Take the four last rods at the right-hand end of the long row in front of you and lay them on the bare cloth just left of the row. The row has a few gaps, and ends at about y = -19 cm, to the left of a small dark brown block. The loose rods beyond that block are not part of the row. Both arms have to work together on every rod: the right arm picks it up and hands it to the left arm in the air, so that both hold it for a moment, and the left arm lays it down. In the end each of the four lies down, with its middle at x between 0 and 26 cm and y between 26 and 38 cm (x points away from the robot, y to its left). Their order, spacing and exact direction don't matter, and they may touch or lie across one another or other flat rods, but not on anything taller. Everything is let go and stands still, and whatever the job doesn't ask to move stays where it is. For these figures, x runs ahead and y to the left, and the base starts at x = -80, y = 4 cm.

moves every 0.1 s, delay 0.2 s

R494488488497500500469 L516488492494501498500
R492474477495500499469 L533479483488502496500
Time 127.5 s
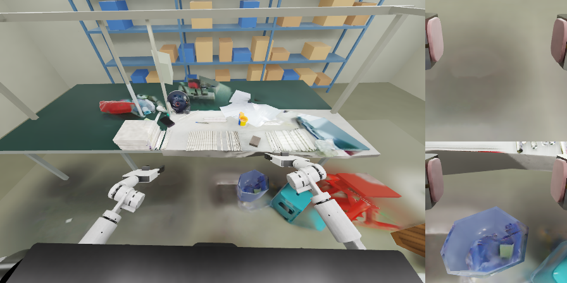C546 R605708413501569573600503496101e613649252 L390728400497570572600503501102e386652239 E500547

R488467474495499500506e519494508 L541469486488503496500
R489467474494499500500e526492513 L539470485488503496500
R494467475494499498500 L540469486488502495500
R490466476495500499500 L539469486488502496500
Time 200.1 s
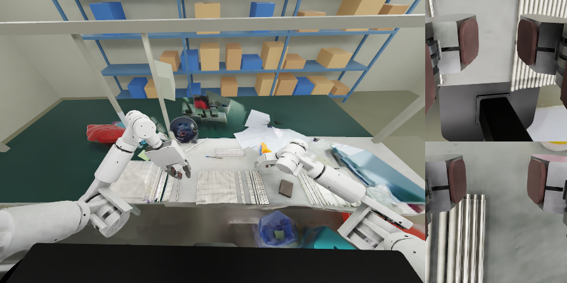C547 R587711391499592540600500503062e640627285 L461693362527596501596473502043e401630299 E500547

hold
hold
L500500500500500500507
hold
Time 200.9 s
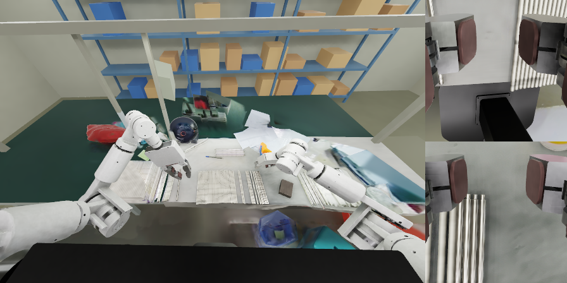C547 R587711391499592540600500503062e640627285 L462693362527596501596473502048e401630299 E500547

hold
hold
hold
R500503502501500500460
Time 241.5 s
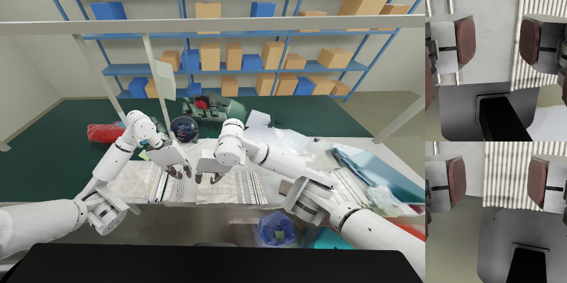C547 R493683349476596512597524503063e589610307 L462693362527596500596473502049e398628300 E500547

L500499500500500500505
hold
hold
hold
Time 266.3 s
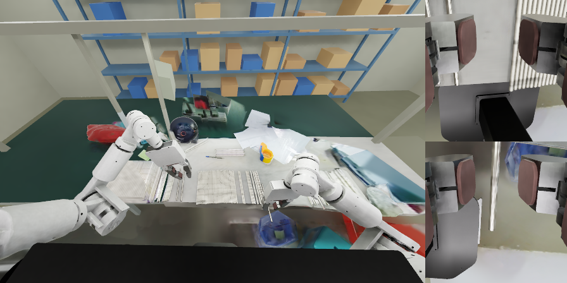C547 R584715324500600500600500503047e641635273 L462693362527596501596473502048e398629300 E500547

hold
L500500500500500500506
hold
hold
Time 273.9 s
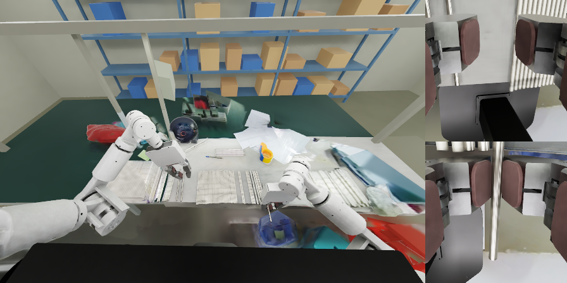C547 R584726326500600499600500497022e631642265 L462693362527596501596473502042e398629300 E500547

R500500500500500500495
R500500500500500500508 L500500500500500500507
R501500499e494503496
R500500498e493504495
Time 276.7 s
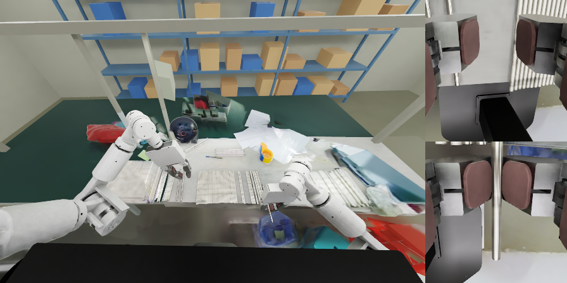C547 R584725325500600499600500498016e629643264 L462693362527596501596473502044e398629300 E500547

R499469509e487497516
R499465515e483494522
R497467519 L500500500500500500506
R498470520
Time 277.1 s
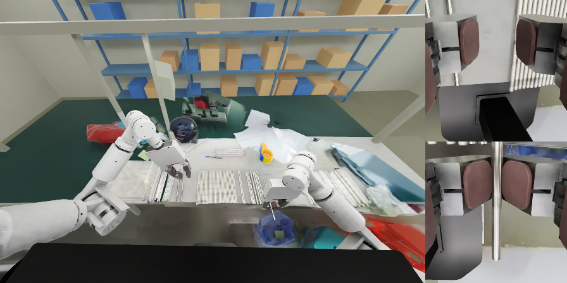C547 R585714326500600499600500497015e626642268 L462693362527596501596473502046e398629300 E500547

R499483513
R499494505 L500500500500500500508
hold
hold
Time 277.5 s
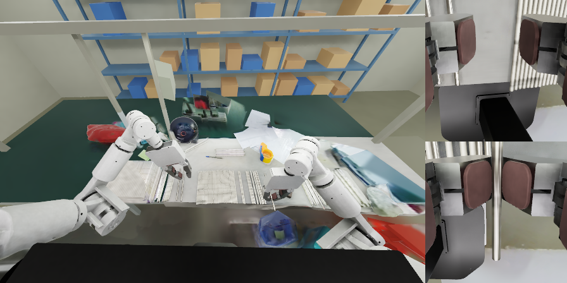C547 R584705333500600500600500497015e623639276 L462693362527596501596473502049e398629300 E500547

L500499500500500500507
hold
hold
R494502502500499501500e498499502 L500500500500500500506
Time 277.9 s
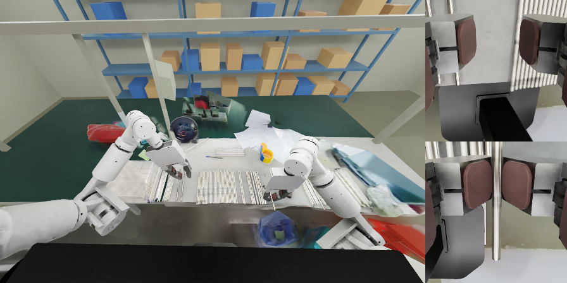C547 R584705333500600500600500497015e623639277 L462693362527596501596473502045e398629300 E500547

R474505507500498504500e492498505
R448510511499497507500e484497509
R424512515499496511500e476495513
R406512516499496514500e470494514
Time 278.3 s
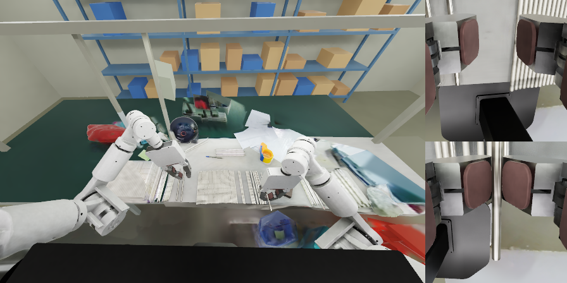C547 R576707334496600499600504499015e620639278 L462693362527596501596473502044e398629300 E500547

R393510515499496515500e466492515
R385507513499497516500e462489516
R383503511499498516500e461487515 L499500500500500500506
R387499509499499516500e461485514
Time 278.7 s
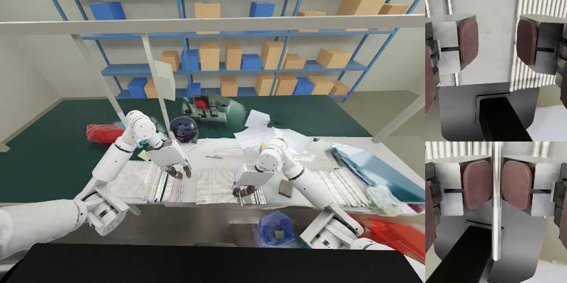C547 R535712342475597498597525504015e608636284 L462693362527596501596473502047e398629300 E500547

R393495508499500515500e461484512
R405493507499501513500e463484511 L501500500500500500507
R418491506500501511500e468484508
R435492506500502509500e474487506
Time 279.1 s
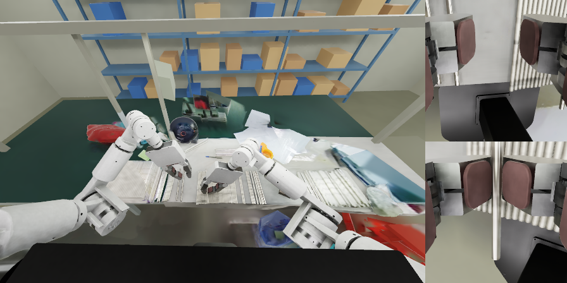C547 R489711347453588497588547504015e593631289 L462693362527596501596473502048e398629300 E500547

R453493505500502506500e480490504 L500500500500500500506
R474496503500501503500e488493502
R490498501e496498500
R498500500
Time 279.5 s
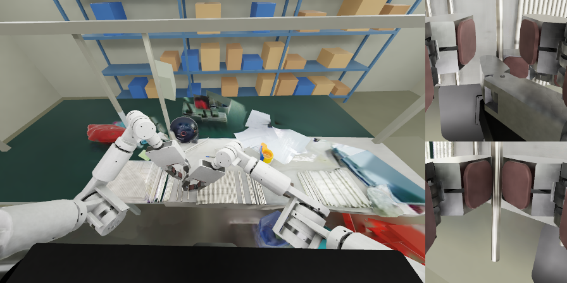C547 R464708349443582498582557502015e583626291 L462693362527596501596473502046e398629300 E500547

hold
hold
hold
L500499500500500500505
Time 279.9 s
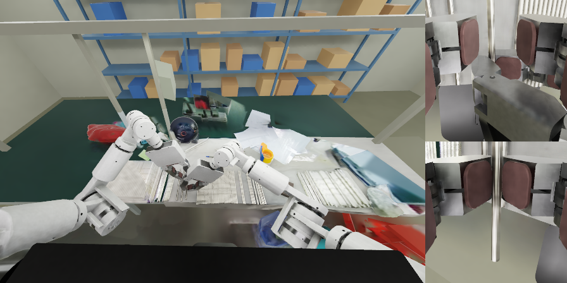C547 R463708349443582498582557502015e582625292 L462693362527596501596473502043e398629300 E500547

hold
hold
L500500500500500500506
hold
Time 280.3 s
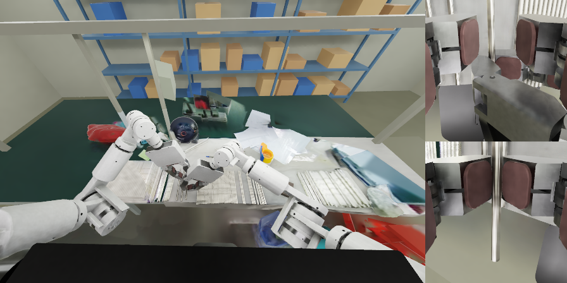C547 R463708349443582498582557502015e582625292 L462693362527596501596473502046e398629300 E500547

hold
L500500500500500500508
hold
hold
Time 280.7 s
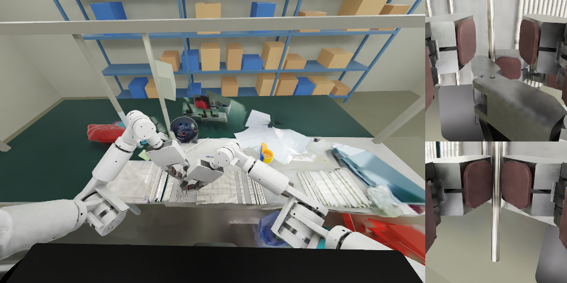C547 R463708349443582498582557502015e582625292 L462693362527596501596473502048e398629300 E500547

L500499500500500500505
hold
hold
L500500500500500500505
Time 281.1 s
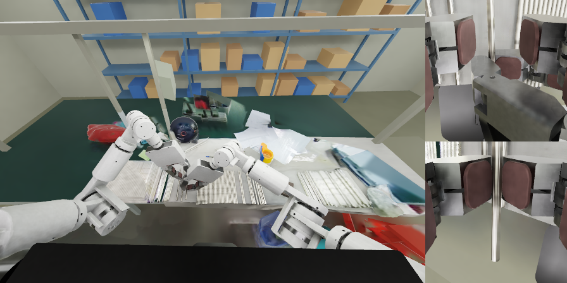C547 R463708349443582498582557502015e582625292 L462693362527596501596473502046e398629300 E500547

hold
hold
hold
hold
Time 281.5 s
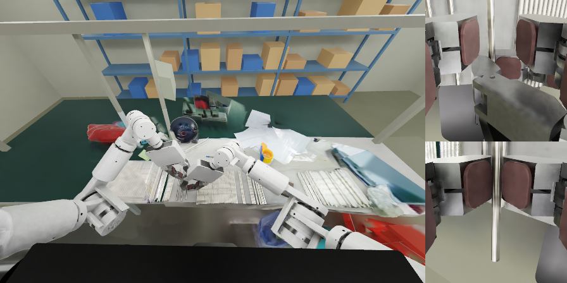C547 R463708349443582498582557502015e582625292 L462693362527596501596473502042e398629300 E500547

hold
hold
L500500500500500500507
L500506500
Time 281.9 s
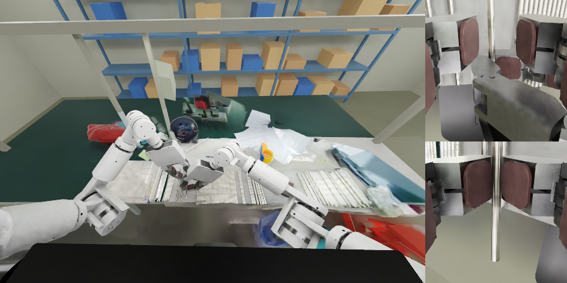C547 R463708349443582498582557502015e582625292 L462693362527596501596473502046e398629300 E500547

L501512500
L501514499500499501506
L500514499
L501514499500499500500
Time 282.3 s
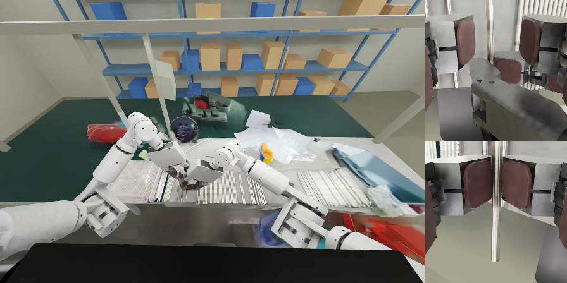C547 R463708349443582498582557502015e582625292 L463696362527596501596473502048e398630299 E500547

L501510499500499500508
L501509499
L502510500
L503511500500500500507
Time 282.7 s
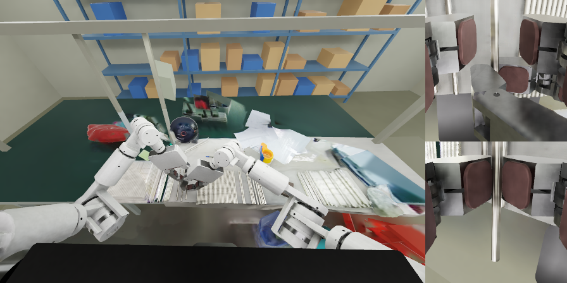C547 R463708349443582498582557502015e582625292 L463701362527596501596473504045e398631297 E500547

L503510500
L502508499
L501507499500500500506
L501507500
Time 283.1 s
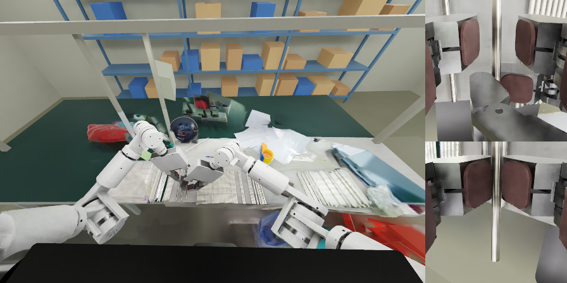C547 R463708349443582498582557502015e582625292 L464705362526596501596474504042e398632296 E500547

L502506500e506502498
L502505500499500500506e506502498
L503505499499500500482
L501504500500500500480
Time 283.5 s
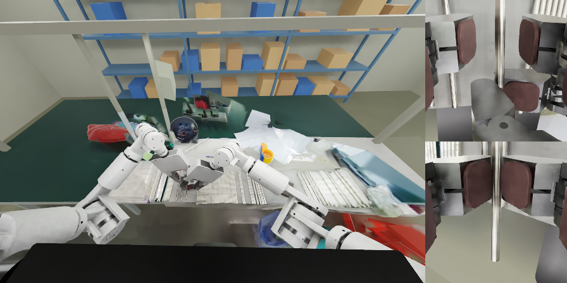C547 R463708349443582498582557502015e582625292 L464708362526597501597474504049e399633295 E500547

L501504500
L501504500500500500505
hold
L500500500500500500494
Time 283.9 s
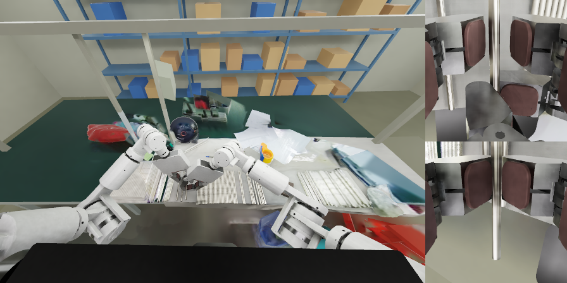C547 R462708349442582498582558502015e582625292 L465710362526597501596474504027e399634294 E500547

hold
L500499500500500500505
L500497500
L498494500
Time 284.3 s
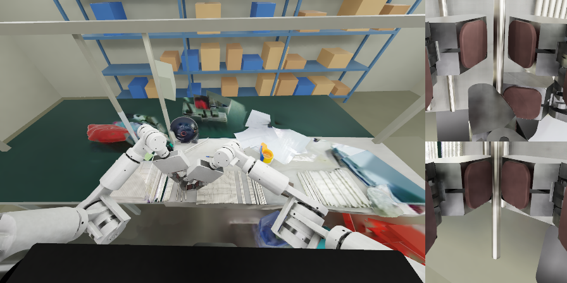C547 R462708349442582498582558502015e582625292 L465710362526597501597474504018e399634294 E500547

L498491500
L498493500
L499496500
hold
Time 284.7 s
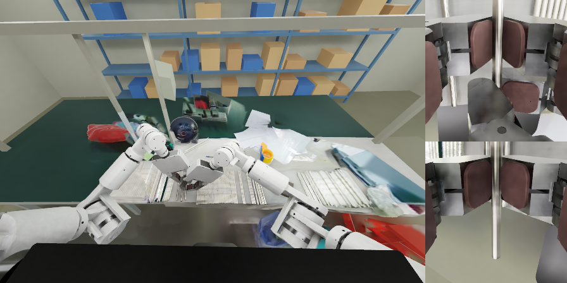C547 R462707349442582498582558503015e582625292 L464709362526597501597474504019e399633294 E500547

hold
hold
hold
R500499500500500500522
R500499500500500500522
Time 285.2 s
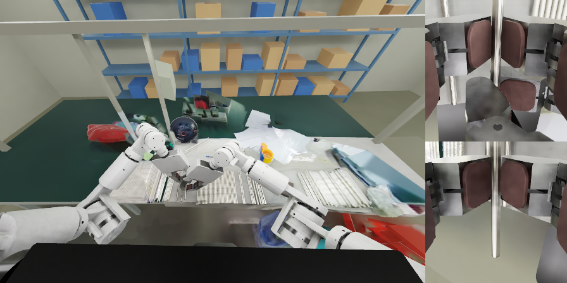C547 R462707349442582498582558503015e582625292 L464708362526597501597474503018e399633294 E500547

R500499500500500500517
R501499500500500500509e513495510
R510486500e524494515
R523474504
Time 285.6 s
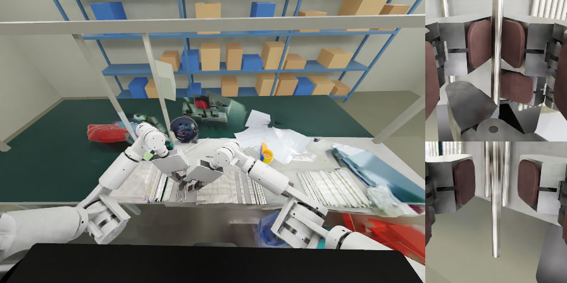C547 R462707349442582498582558502046e583625292 L464708362526597501597474504018e399633294 E500547

R530469501503501494515
R538471499505502487518
R539471498506502484505e510477523
R538471498506502484500e507472526
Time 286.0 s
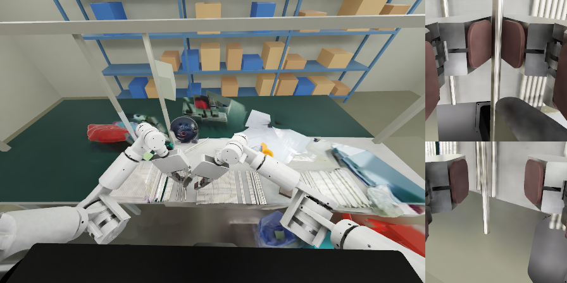C547 R473698350449586501586551502061e590622297 L464708362526597501597474504018e399633295 E500547

R541473499506501484500
R540472497506501484500
R522484497503500491500
R503496497
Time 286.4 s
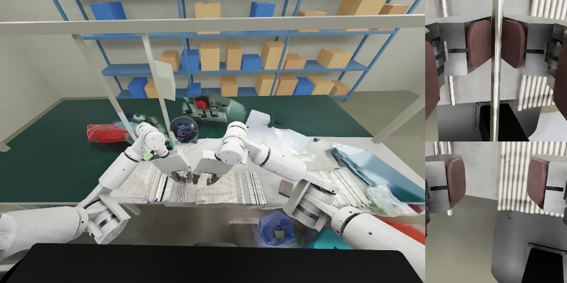C547 R491686350471595510596529502062e591614305 L464708362526597501597474504018e399633295 E500547

R500502497
R500502497
R500502496
R500501498
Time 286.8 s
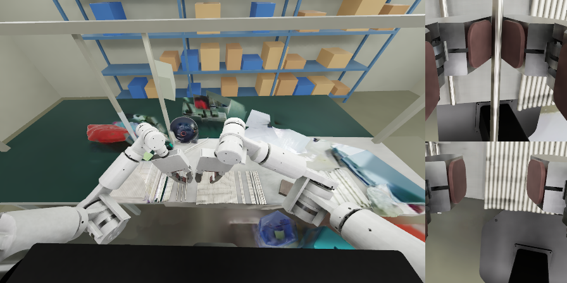C547 R493683350475596512597525503062e590610307 L464708362526597501597474504018e399633295 E500547

hold
hold
hold
hold
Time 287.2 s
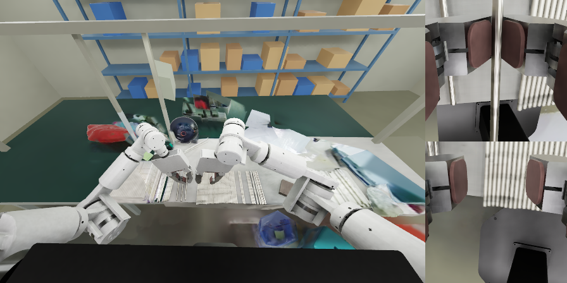C547 R493683349475596511597525503061e590610307 L464708362526597501597474504018e399633295 E500547

hold
L498505502500500503500
L496510505500500507500
L495512504500501508500
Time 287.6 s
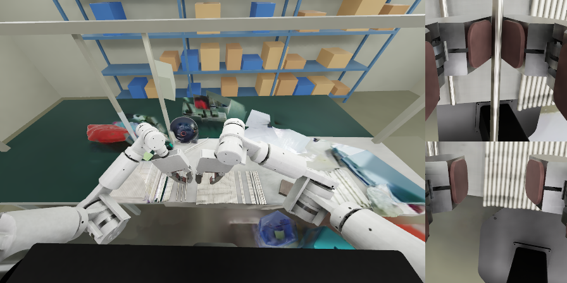C547 R493683349475596511597524503062e590610307 L464708362525597501597475504018e400633295 E500547

L497508503500501506500
L496509504499500506500
L496511505499500508500
L496511505500501508500
